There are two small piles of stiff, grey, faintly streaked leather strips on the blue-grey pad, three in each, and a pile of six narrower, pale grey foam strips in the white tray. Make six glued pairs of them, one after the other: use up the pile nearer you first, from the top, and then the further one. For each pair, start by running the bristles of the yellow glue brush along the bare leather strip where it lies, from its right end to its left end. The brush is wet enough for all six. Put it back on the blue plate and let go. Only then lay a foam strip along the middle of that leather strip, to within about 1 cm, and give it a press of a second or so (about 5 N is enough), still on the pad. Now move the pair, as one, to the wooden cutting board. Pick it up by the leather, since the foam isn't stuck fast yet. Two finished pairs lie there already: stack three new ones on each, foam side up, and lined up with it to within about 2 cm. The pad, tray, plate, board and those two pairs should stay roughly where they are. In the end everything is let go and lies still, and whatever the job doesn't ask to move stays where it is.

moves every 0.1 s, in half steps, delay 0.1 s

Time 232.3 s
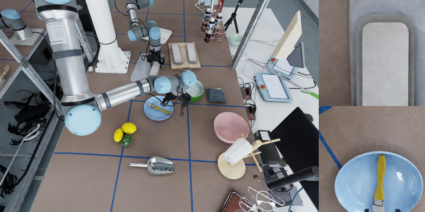C556 R505723411463591520452500412040 L493749519500600500403500524075

L515402509500498500500
L527388518500496500500
L555400539500492500500
L578416555500488500500
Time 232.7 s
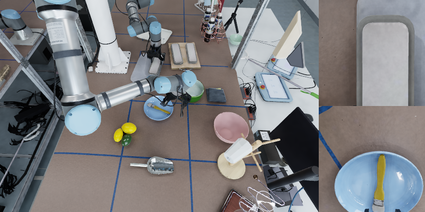C556 R505723411463591520452500412040 L495739520500600500403500524075

L609444577500484500500
L632466594500482500500
L649482607500480500500
L661490614500478500500
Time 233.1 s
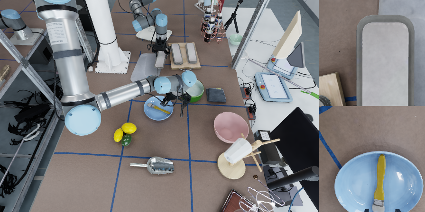C556 R505723411463591520452500412040 L506731528500600500402500518075

L668496618500478500500
L670498620500478500500
L664500616500478500500
L655500611500480500500
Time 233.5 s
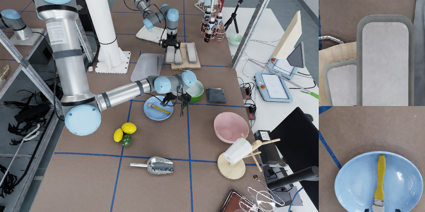C556 R505723411463591520452500412040 L526730542500600500400500509075

L630500594500482500500
L609500579500484500500
L578500555500490500500
L552500537500492500500
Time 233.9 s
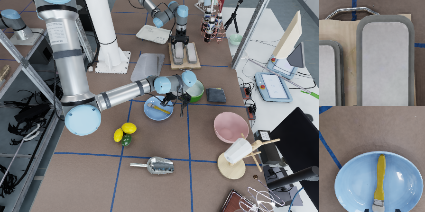C556 R505723411463591520452500412040 L542730553500600500400500501075

L531500522
L517500513
L510500507
L506500504
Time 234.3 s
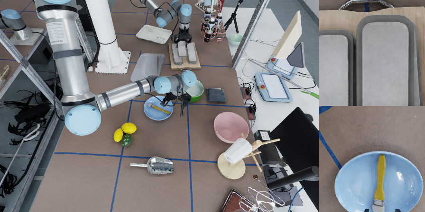C556 R505723411463591520452500412040 L546730557500600500400500499075

L504500502
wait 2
L510500501
L520500501
L544500501
L564500500
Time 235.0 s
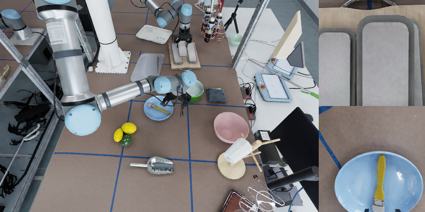C556 R505723411463591520452500412040 L548730557500600500400500498075

L588512500
L604522499
L604542499
L600558500
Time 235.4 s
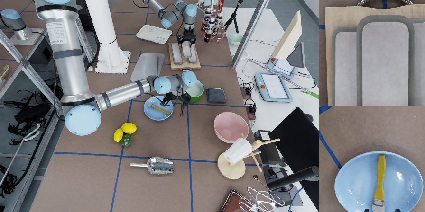C556 R505723411463591520452500412040 L557732558500600500400500498075

L578560499
L556556500
L534542500
L520530499
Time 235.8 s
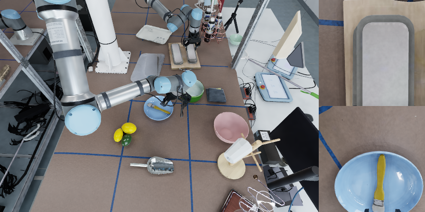C556 R505723411463591520452500412040 L567739558500600500400500498075

L510520497500502500508
L506514496500502500508
L502510496500502500508
L500506496500502500508
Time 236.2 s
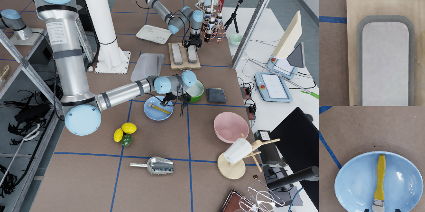C556 R505723411463591520452500412040 L569742558500600500400500499080

L498504496
L498502496
L498502494
L498500494
L498500494
L498500494
L498500496
L498500496
L496502496
L496502496
L496500496
L498500496
L498500496
L498500496
L498500496
L498500496
L498500496
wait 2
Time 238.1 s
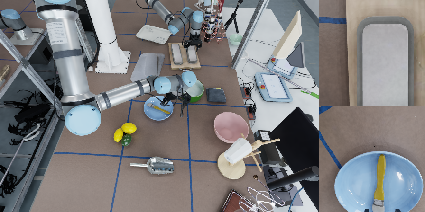C556 R505723411463591520452500412040 L569742558500600500400500499083

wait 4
L500488502
L500476502
L500442502
L500412506
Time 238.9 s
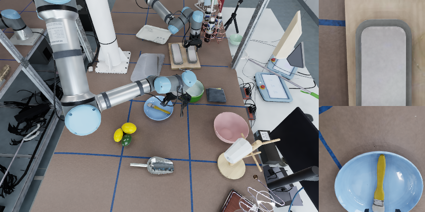C556 R505723411463591520452500412040 L568741557500600500400500500083

L490384525
L474366540
L446354573
L422348603
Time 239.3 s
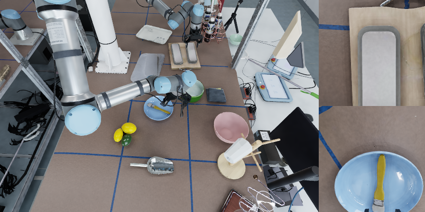C556 R505723411463591520452500412040 L567727559500600500400500500083

L413358614
L409370616
L430402591
L448432567
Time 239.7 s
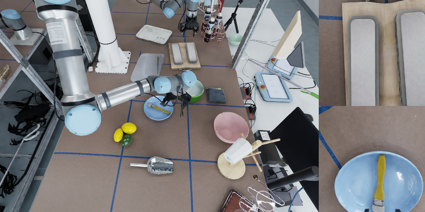C556 R505723411463591520452500412040 L558712570500600500400500500083

L469458544
L484478527
L493488516
L499494510
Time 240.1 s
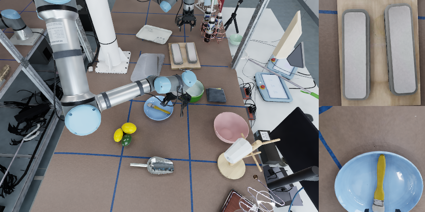C556 R505723411463591520452500412040 L552705576500600500400500500083

L501498508
L502498506
L502500506
L502500504
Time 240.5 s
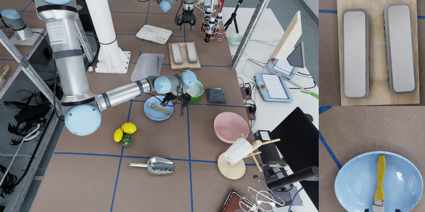C556 R505723411463591520452500412040 L552705576500600500400500500083

L502500504
hold
hold
hold
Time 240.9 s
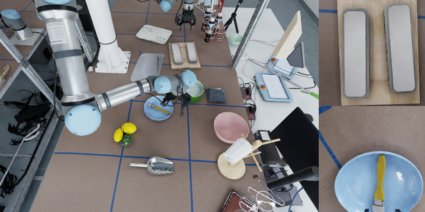C556 R505723411463591520452500412040 L552705577500600500400500500083

hold
hold
hold
hold
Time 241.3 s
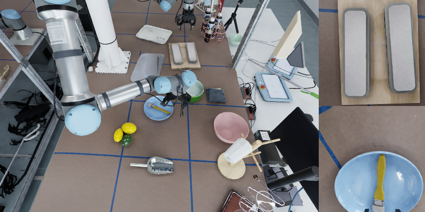C556 R505723411463591520452500412040 L553705577500600500400500499083

hold
hold
hold
hold
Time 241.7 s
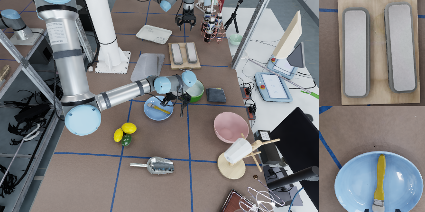C556 R505723411463591520452500412040 L553705577500600500400500499083

done
